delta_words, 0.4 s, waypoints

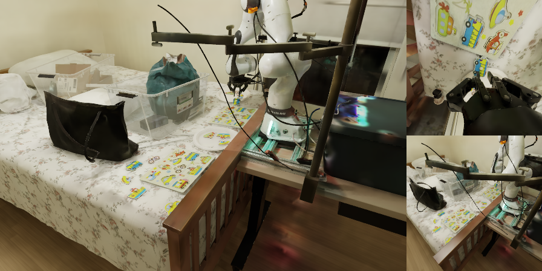R 229 637 1699, 1 97 26, -99 -2 11, 29. Camera 718, 0 49 87, 100 0 0

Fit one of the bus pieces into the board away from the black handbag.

R right 1 down 36 away 6 tipaway 1 close 1
